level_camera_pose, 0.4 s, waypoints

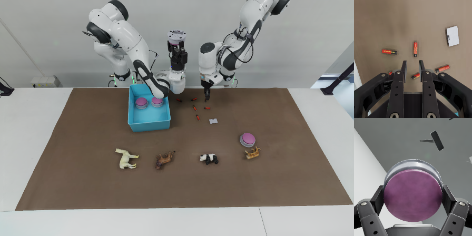R 7 411 747, -6 -100 -3, 53 -1 -85, 79. L 208 784 729, 16 99 -1, -8 1 -100, 26. Camera 891, 2 81 58, 100 -2 0
R502603437494400497553499415079 L552696432516599499492501400026

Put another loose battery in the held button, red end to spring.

R502603437494400497553499415039 L552717431517599499491500400026
